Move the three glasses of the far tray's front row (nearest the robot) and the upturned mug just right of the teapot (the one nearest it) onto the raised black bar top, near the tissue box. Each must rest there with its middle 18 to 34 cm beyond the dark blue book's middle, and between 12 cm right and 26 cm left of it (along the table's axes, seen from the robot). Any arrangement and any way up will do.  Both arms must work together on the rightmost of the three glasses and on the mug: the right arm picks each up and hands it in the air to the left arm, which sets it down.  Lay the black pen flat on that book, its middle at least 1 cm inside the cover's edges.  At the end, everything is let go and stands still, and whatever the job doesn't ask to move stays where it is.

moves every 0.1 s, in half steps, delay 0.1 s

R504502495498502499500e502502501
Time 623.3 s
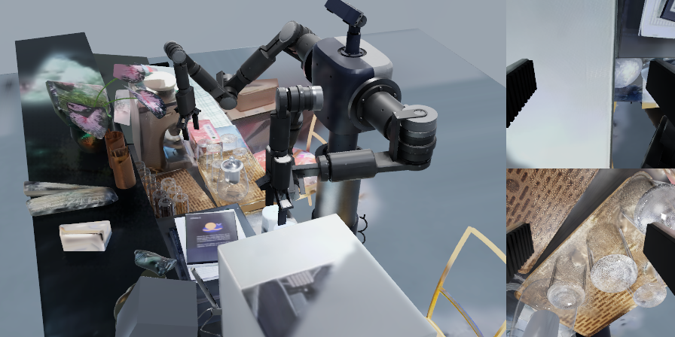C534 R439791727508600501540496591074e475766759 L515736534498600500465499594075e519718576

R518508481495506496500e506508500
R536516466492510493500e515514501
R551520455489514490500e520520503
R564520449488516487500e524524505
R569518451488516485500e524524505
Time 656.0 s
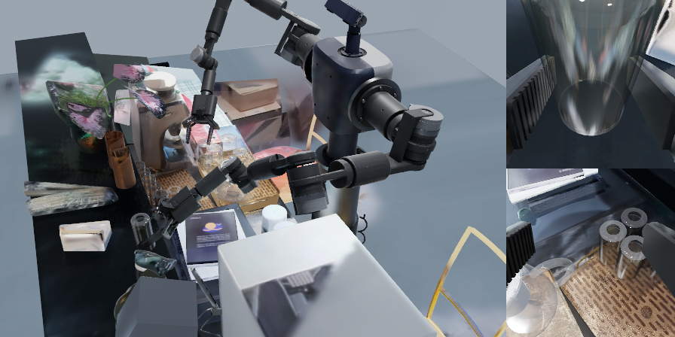C534 R448778688487558419402504518073e475666808 L418776557423554465456496590052e530694533

hold
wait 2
L496530488497496503490e491524512
L486582467489488507490e475566538
L490600471487488506490e472578547
L498558495493496502490e485544529
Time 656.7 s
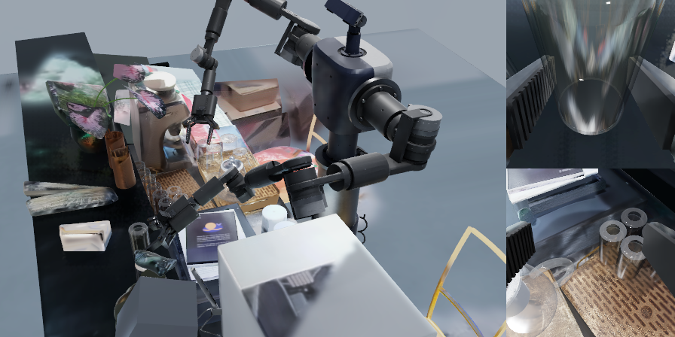C534 R448778688487558419402504518073e475666808 L416788552423548457451499587052e528699536

L501518503
L495504507e497508508
L499504502
hold
hold
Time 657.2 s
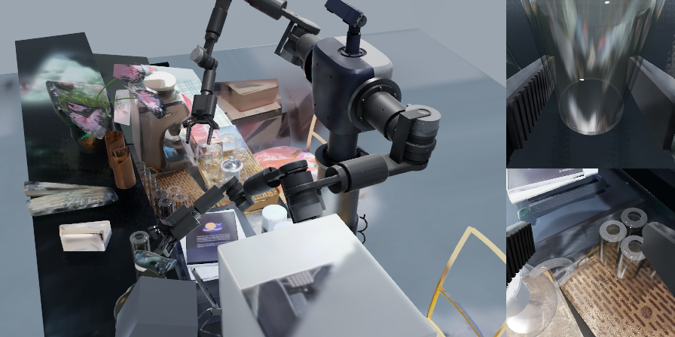C534 R448778688487558419402504518073e475666808 L416789552423547457451500587052e527704538

hold
L499498502500500500525
L500498500500500500525
L500498500500500500522
L500500500500500500506
hold
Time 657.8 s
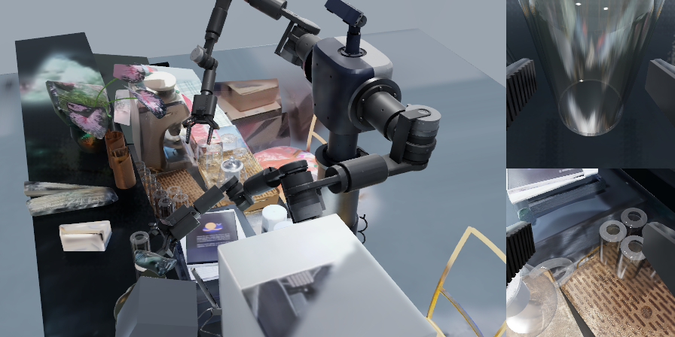C534 R448778688487558419402504518073e475666808 L416789552423547457451500587074e527703537

hold
L528504504504496495500e505498491
L594510517511488481500e517496466
L643506533517488470500e528494448
L622498532515492476500e525494454
L555496514507498488500e512498479
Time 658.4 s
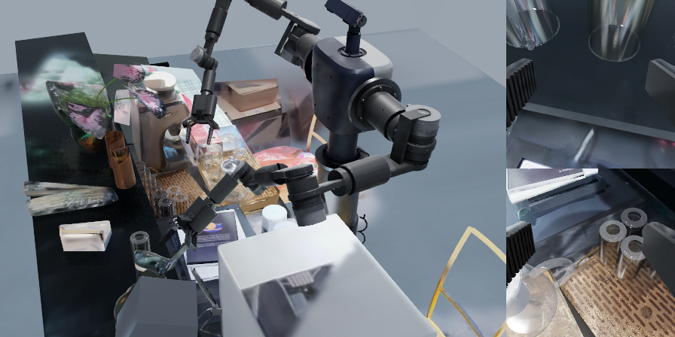C534 R448778688487558419402504518073e475666808 L439790557436563456445501583074e530703532

L509498503
hold
hold
hold
R496510499500502500500e496508499
R488534493504504500500e482530496
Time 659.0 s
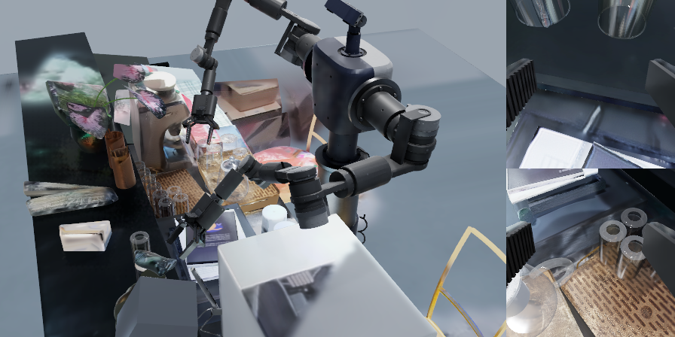C534 R448778688487557419402503518073e473669807 L440790558437564457445502583074e531702530

R476566489507510498500e469558491
R466586481506512500500e462584488
R462602488508518496500e462598488
R459600491507520498500e469602491
R458594497504520500500e479600494
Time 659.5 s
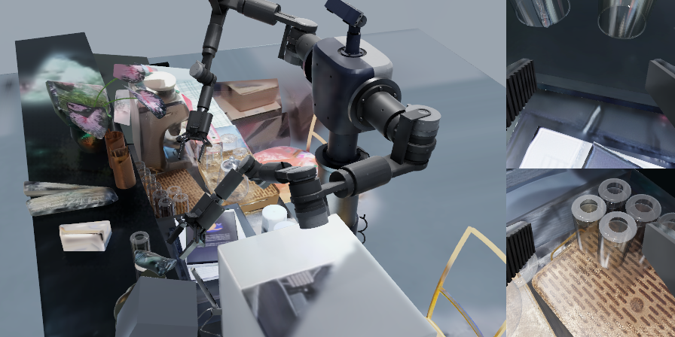C534 R437799685476563426405500531073e466684805 L440790558437564457445502583074e531702530

R464578504503520499500e489582496
R482548504503512499500e494550498
R497520501e498520499
R499506502
R500500500
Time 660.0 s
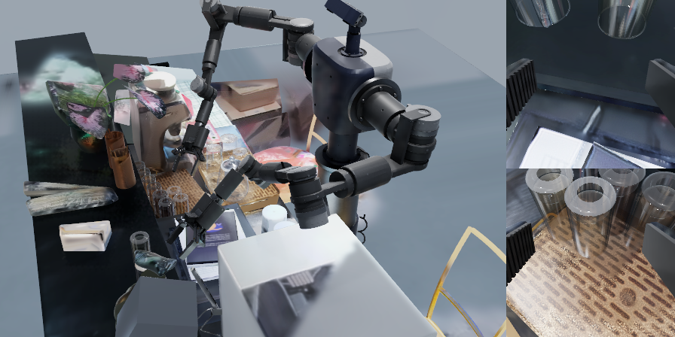C534 R432810686470564430408501540073e463700802 L440790558437564457445502583074e531702530

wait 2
R488516481e492522486
R464554440499500502500e472564447
R460586406e465598417
R482578417501500498500e474588425
R498542459e490544462
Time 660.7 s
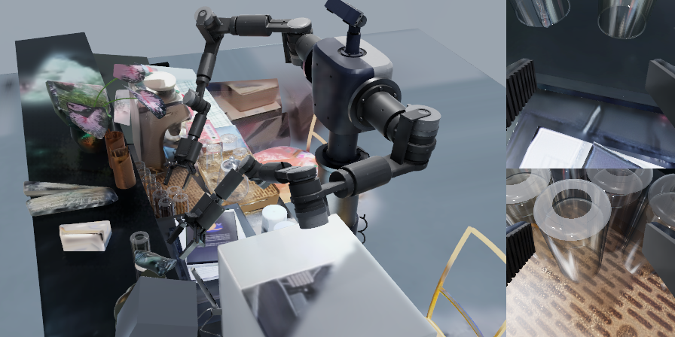C534 R425823672469564430409500541073e460710794 L440790558437564457445502583074e531702530

R509512488
hold
hold
hold
R500500500500500500461
R500498500500500500461
